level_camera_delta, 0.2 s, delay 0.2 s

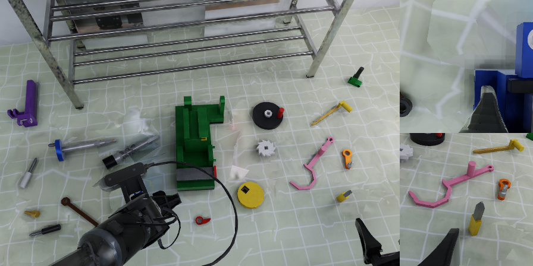R 353 571 128, -8 44 89, 97 -17 17, 100. L -115 649 167, -14 94 31, 91 0 41, 49. Camera 676, 0 88 48, 100 0 0

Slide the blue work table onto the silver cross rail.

L499500500500500500456
